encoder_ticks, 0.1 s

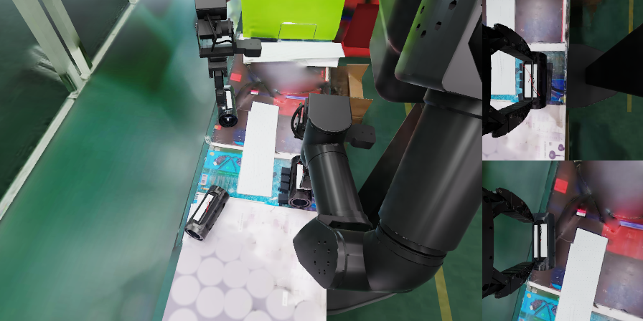R joints -46 -40 65 -76 69 -64 50, 379 -226 79, 0 0 -100, -21 98 0, 85. L joints -16 37 -82 -119 -75 -10 -85, 102 37 80, 0 0 -100, 2 100 0, 84. Camera 213 518 828, 8 -55 -83, -99 -12 -1
1522,1596,2783,1185,2838,1320,2622,85,1865,2466,1120,695,1199,1937,1084,84

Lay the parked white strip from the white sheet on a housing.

1513,1567,2765,1138,2760,1308,2696,84,1827,2426,1150,718,1245,1929,1059,97
